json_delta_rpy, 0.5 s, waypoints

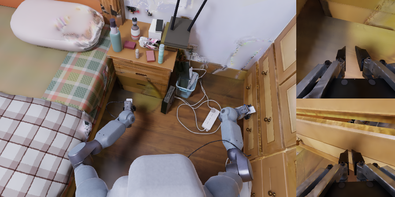R 518 -737 247, 24 -83 -50, -97 -22 -10, 8. L 659 132 150, 67 -3 -74, -4 -100 0, 20. Camera 27 38 1448, 47 -3 -88, -5 -100 1

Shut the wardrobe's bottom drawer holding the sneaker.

{"right": {"position": {"x": -4.8, "y": -9.2, "z": -0.2}, "rotation": {"roll": -0.2, "pitch": 0.2, "yaw": -0.4}, "grip": 0.09}, "left": {"position": {"x": -0.4, "y": 0.3, "z": 0.3}, "rotation": {"roll": 0.1, "pitch": -0.1, "yaw": 0.1}, "grip": 0.20}}
